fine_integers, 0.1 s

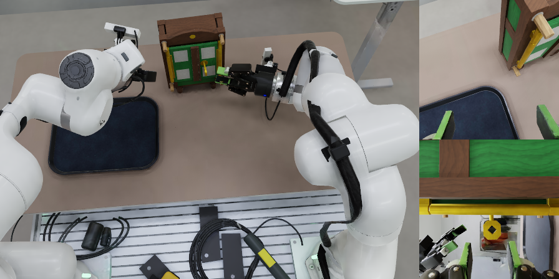R 527 -97 157, 29 96 2, -1 3 -100, 42. L 486 143 256, 55 -16 -82, -27 -96 0, 85. Camera -163 -29 1156, 43 -2 -90, -8 -100 -1
52673,-9737,15718,-15337,2403,-2185,4233,48566,14301,25617,28897,-4042,9127,8460

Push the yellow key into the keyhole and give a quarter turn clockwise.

51930,-10639,15725,-15337,2370,-2198,4153,48567,14303,25614,28902,-4038,9145,8457
